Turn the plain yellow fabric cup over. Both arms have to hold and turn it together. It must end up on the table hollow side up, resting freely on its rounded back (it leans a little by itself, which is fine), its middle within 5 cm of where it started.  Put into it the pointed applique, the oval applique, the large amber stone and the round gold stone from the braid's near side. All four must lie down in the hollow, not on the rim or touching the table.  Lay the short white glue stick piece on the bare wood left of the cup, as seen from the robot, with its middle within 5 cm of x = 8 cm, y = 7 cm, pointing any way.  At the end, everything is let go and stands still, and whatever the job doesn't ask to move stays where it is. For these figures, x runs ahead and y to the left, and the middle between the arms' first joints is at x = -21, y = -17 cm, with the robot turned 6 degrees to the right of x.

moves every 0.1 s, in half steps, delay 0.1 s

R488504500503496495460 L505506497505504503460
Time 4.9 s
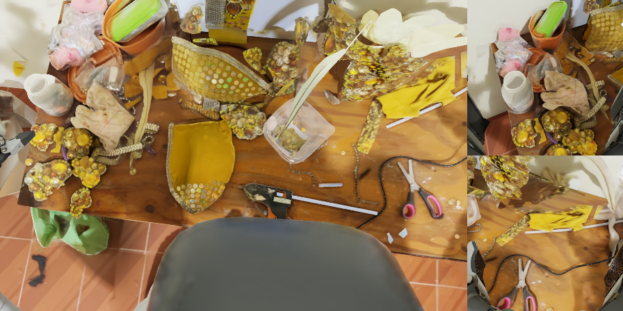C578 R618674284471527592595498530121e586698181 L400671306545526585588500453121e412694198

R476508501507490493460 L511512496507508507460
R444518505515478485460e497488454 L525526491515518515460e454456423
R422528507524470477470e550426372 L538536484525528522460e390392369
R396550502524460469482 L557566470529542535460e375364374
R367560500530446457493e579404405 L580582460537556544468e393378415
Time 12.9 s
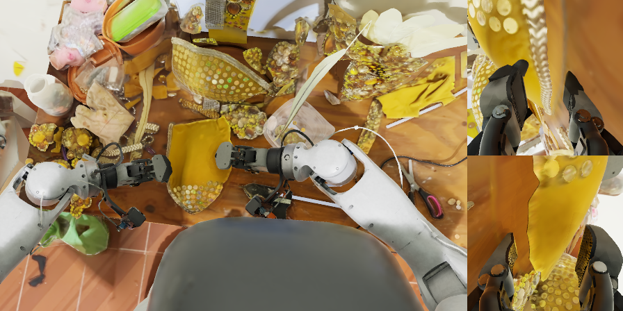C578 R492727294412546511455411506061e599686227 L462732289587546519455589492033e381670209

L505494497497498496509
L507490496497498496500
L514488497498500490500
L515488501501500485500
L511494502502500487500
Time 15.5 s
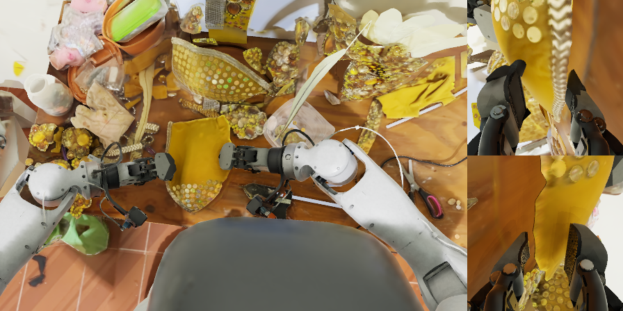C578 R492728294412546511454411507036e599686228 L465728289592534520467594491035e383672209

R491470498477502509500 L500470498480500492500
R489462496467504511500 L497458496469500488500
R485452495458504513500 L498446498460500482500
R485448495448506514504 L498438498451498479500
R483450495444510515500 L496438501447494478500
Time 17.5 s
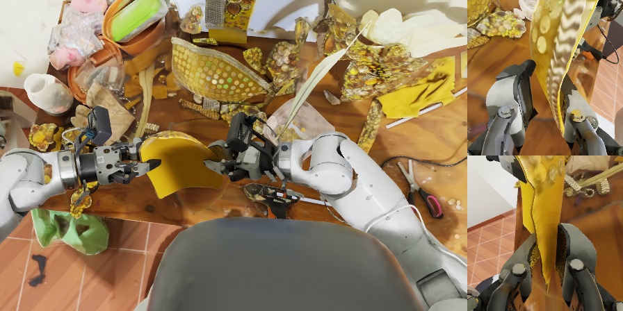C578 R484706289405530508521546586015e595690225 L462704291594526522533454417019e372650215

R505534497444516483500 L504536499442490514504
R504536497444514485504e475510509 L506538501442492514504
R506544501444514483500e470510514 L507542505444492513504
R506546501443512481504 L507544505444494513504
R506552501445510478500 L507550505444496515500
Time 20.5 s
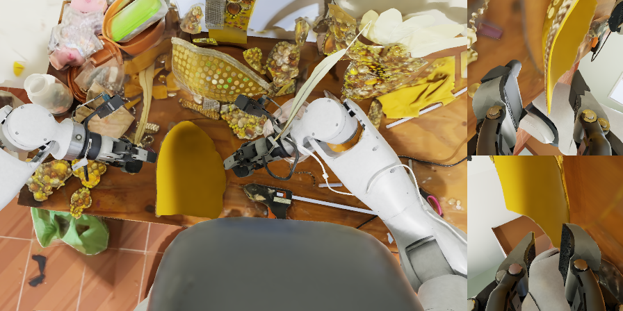C578 R495721289421558478557582508024e590684238 L453722292575565491566425501043e377657229

R596472491531460484500e563434518 L374476513500456553500
R598478489536454478500e561428518 L377488518501456555500
R602486488540450476500 L383500527501456555500
R588494491540448478500 L390504532500456553500
R578502493538448478500 L395504537502456551500
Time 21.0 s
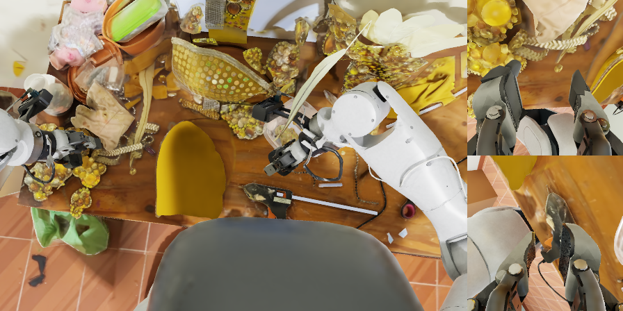C578 R517715285441575470556564552024e603671242 L422717298537592515585460533043e369629222

R568508493538450478500e536440507 L400504542503458548500
R568510495538450476500 L404508542506462542500
R542504498522470486500 L449504529506478521500
R514500499505492497500 L488500511498492511500e502478518
R532506496518478490500e522462496 L472510512500492510500e503476524
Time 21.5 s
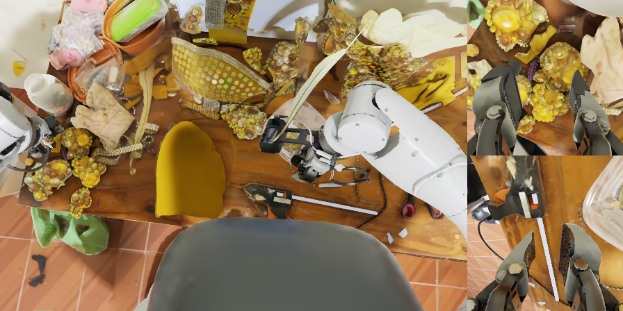C578 R533717284467592477535534587024e609661243 L398720306495597522578490562043e369634223

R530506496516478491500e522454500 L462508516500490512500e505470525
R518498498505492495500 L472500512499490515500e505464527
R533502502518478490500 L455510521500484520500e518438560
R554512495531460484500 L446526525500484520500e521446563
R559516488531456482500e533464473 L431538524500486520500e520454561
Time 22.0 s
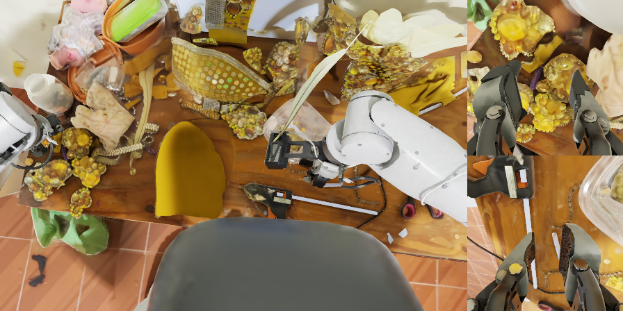C578 R540718283479597487517517597024e614654242 L396724308489597520575495565043e371630229

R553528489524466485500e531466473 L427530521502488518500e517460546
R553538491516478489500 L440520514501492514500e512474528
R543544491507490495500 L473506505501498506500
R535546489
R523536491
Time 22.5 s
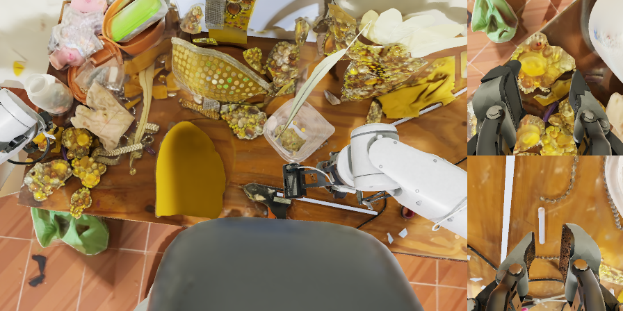C578 R551727282490599500495499600024e619650235 L387730311481596519572501569043e373624237

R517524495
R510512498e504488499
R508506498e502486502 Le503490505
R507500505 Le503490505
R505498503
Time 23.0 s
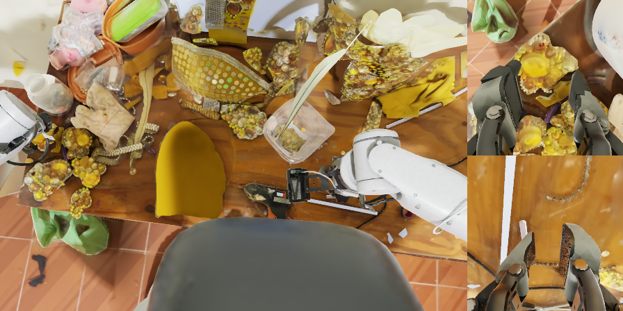C578 R553731280490599499495500600024e620650234 L387730311480596520572500570043e373624237

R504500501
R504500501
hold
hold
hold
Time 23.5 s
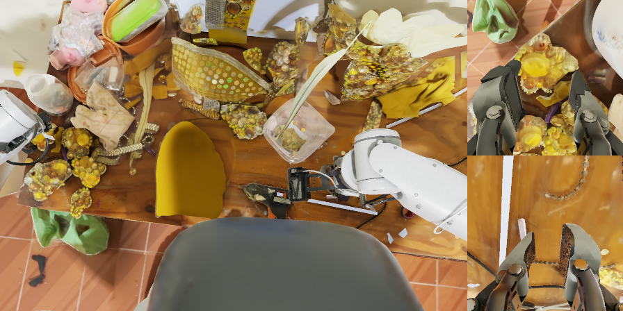C578 R554731281490599499495500600024e620650234 L387730311480596519572501570043e374623238

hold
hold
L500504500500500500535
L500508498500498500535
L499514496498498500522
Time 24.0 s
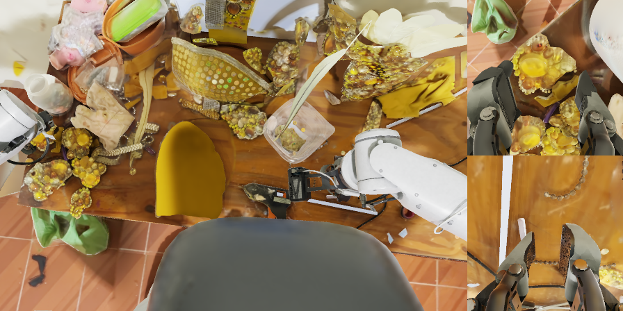C578 R554731281490600499495500600024e620650234 L387730311480596520572500570055e374623238

L499514496498498500505
L498508498
L498508498
L498512498
L496514499e507488515
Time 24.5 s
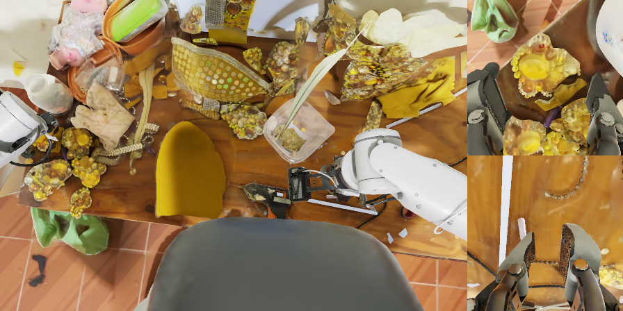C578 R554731281490600499495500600024e620650234 L387732310480596519571501570076e374624239

L496512499e509486516
L494508499
L496508501
L498508500
L498508498
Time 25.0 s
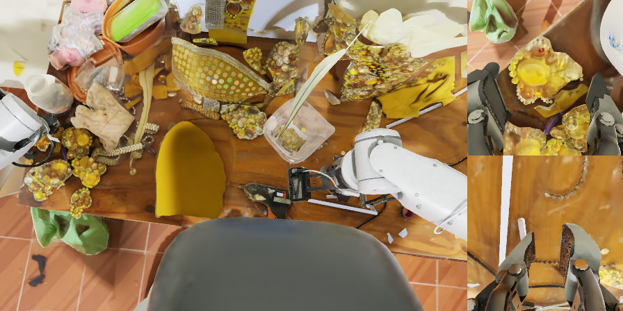C578 R554731281490600499495500600024e620650234 L387735311480596519571501570076e376622242

L498506498
L498506498e506488511
L498506500e509486513
L494502501
L496502501
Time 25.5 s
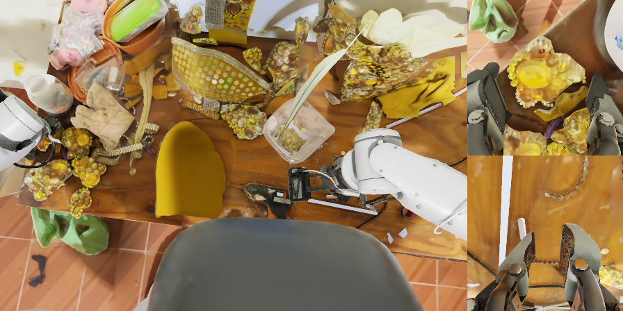C578 R554731281490600499495500600024e620650234 L387737310480596519571501570076e377621244

hold
L498504498
L498506498
L498506498e509488513
L500500500
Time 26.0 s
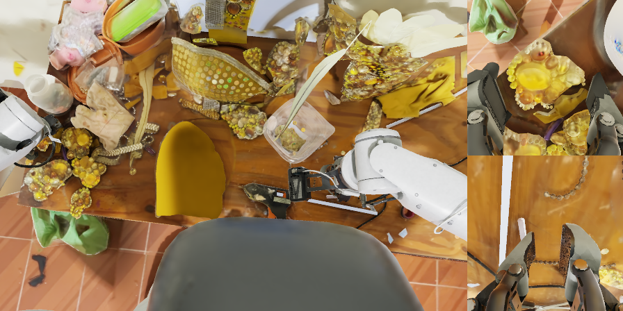C578 R554731281490600499495500600024e620650234 L387737311480596519571501571078e377621245

L500500500
hold
hold
L500502498500500500460
L500502498500500500460
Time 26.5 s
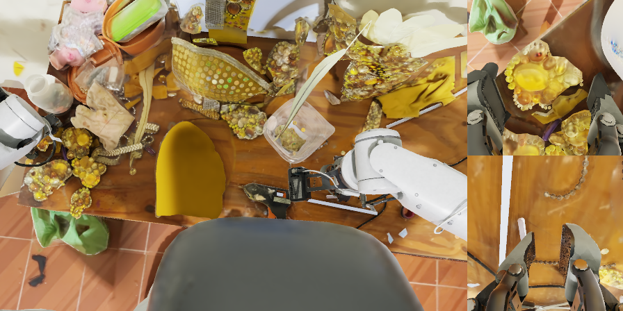C578 R554731281490600499495500600024e620650234 L387737311480596519571501570073e379619246

L502504498500500498460
L502504498500500498460
L502504498500500500460
L501504496
L501504496
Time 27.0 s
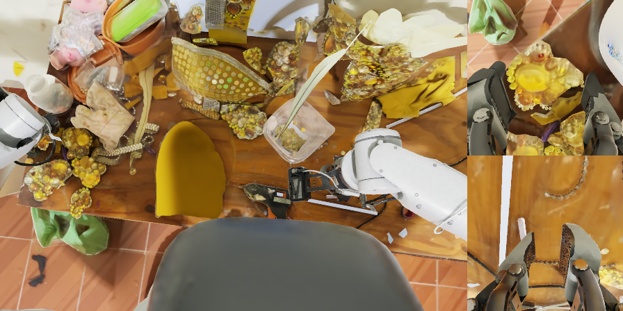C578 R554731281490600499495500600024e620650234 L387736312480596520571501571067e379619246

L501504494
L501504494
L501504496
L503494495
L505484495500502498490
L518458496500512498490
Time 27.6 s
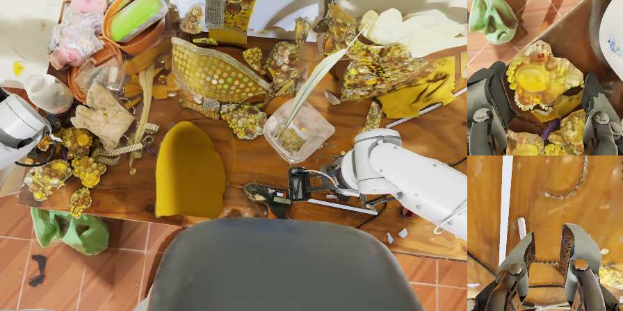C578 R554731281490600499495500600024e620650234 L387736311480596519571501570067e378619246

L526438497500518500490
L558432497502532500490
L582436492502544500490
L611454484502552498490
L627470481502556500490e525458526
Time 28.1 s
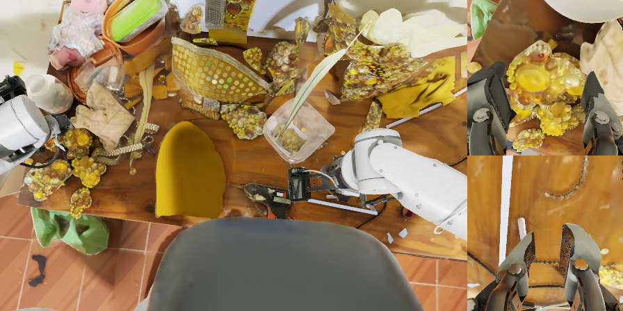C578 R554731281490600499495500600024e620650234 L399723309485596523586501551067e376614239

L640486476500558500490e538460549
L642494476500556502490
L646500473500556500490
L647502473500556500490
L646502475500554500490
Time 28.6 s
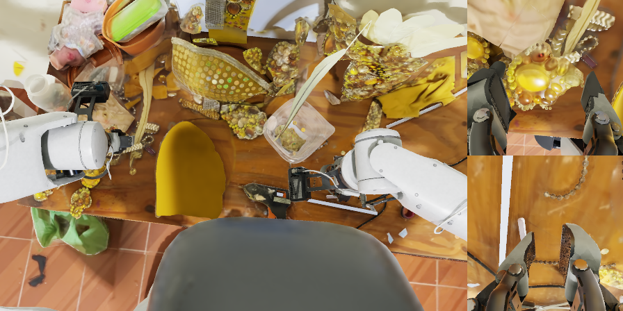C578 R554731281490600499495500600024e620650234 L438719303501596527600500498067e388605253

L648504475500556500490
L634520477500550500490e577518568
L622534478500544500490e576534564
L588548480498530500490
L563552487500520500490
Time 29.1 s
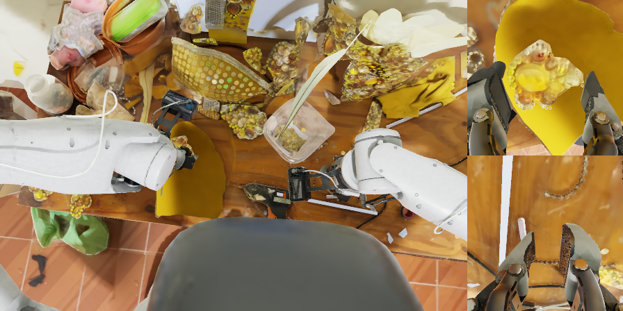C578 R554731281490600499495500600024e620650234 L472724297512596525590500456067e406607270

L530540496500508500490
L514524497
L504510501
hold
hold
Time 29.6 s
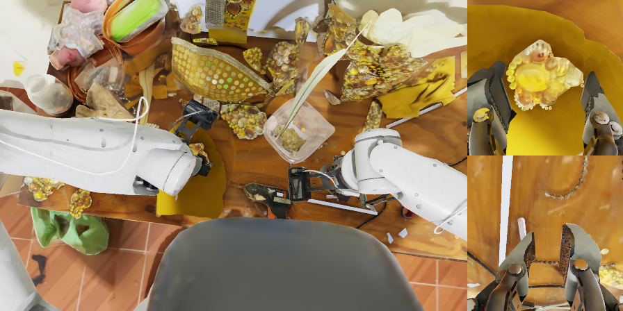C578 R554731281490600499495500600024e620650234 L477731295514596523587499451067e414613275

hold
L500500502502500500514
L500500502502500500512
L491490498500500500510
L483478495
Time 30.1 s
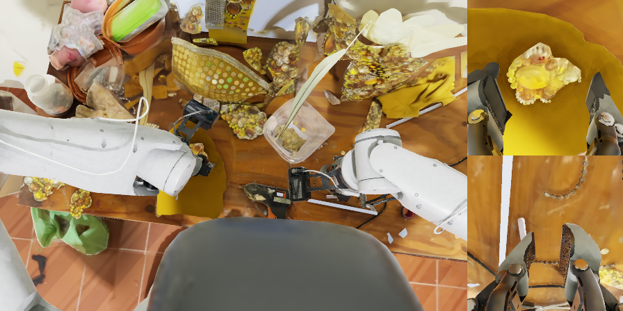C578 R554731281490600499495500600024e620650234 L478731296514596524587500451076e414613275

L457464488498494502500
L435454478496492503500
L406458470495488503500
L389466463494486501500
L377482457494484501500
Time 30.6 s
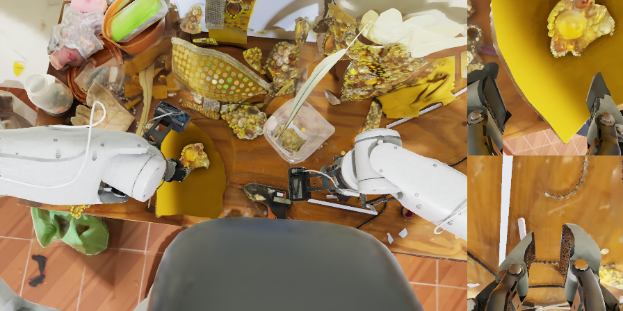C578 R554731281490600499495500600024e620650234 L461722290510597521590500456077e400605264

L373490456495484503500e399502392
L372498452493484504500e404514378
L378502453494482501500
L386516460494484501500
L395528464496486501500
